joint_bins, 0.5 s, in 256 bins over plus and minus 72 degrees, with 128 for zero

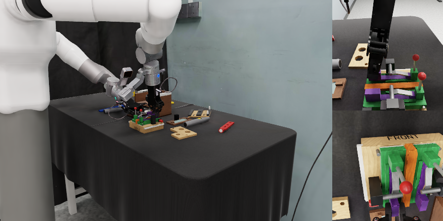R joints 88 40 -111 -96 -30 -21 49, 437 -117 61, 22 17 -96, -1 98 17, 10. L joints -66 27 113 -61 -65 -28 -39, 409 -48 47, -1 -95 -31, -100 1 0, 16. Camera -209 -975 360, 61 75 -26, 77 -63 -1

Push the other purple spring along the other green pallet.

128 128 128 128 127 129 127 91 128 128 128 127 128 128 129 0
